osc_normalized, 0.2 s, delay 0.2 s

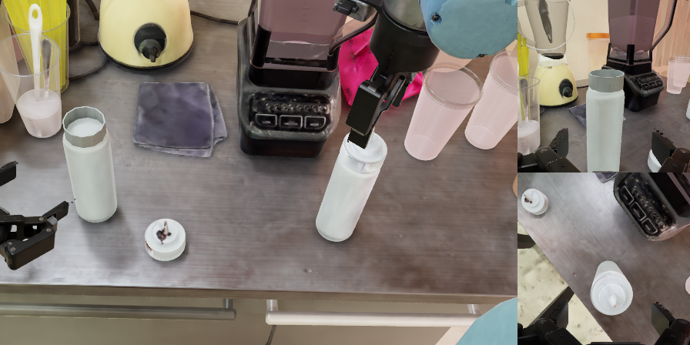R 510 -228 250, -2 0 -100, 79 -61 -1, 87. L 460 185 147, 78 -57 -26, -59 -81 0, 87. Camera -3 0 801, 61 -11 -79, -3 -99 12

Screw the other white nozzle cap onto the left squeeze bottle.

[0.034, 0.520, -0.344, 0.000, -0.016, 0.512, -1.00, 0.000, 0.000, 0.000, 0.000, 0.000, 0.000, -1.00]
